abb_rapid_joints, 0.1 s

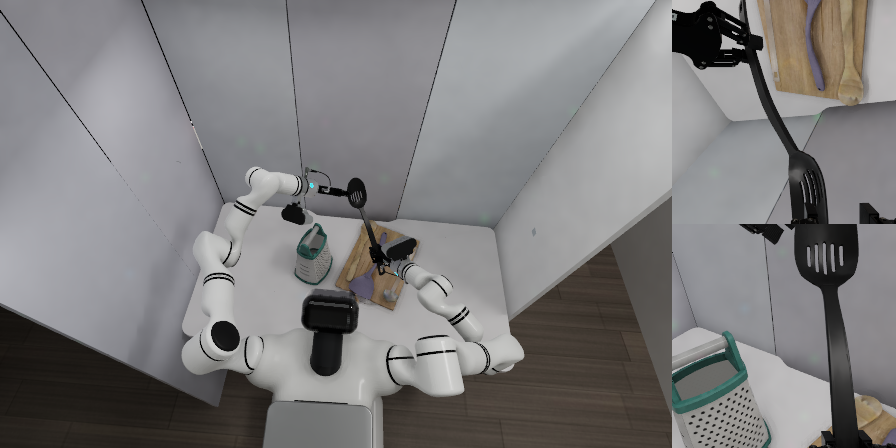R joints 13 87 -109 -119 -141 -50 198, 425 -135 243, 68 43 -60, 52 -86 -3, 21. L joints -72 -88 88 58 107 74 -10, 544 -9 388, 43 -63 -64, 47 77 -44, 39. Camera -186 -24 1324, 54 2 -84, 7 -100 2
T_ROB_R: MoveAbsJ [13.5,86.5,-109.1,-119.1,-141.4,-50.4,197.5], vmax, fine, tool0;
T_ROB_R: g_MoveTo 21.0;
T_ROB_L: MoveAbsJ [-71.7,-88.2,87.7,57.8,107.3,73.7,-9.5], vmax, fine, tool0;
T_ROB_L: g_MoveTo 39.0;

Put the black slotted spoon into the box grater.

T_ROB_R: g_MoveTo 0.0;
T_ROB_L: MoveAbsJ [-73.3,-90.5,88.1,53.6,107.7,71.0,-7.5], vmax, fine, tool0;
T_ROB_L: g_MoveTo 40.3;
